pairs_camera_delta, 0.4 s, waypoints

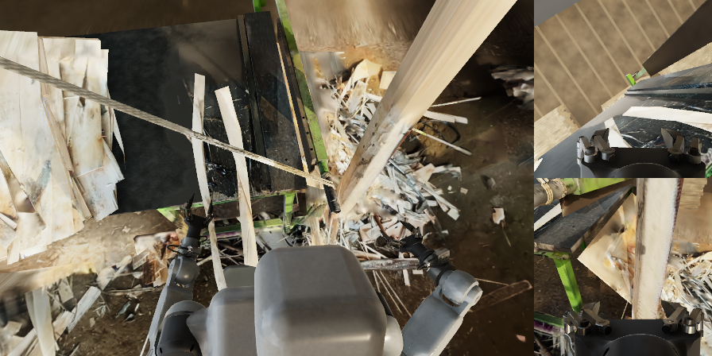R 469 183 1113, -33 -45 83, 91 -38 15, 89. L -258 81 1178, 13 -88 46, 83 35 44, 77. Camera 2064, -1 -41 -91

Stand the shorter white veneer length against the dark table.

L: position x=-30 y=+67 z=+2 rotation rx=+6.7 ry=-13.4 rz=+15.5 grip=-10
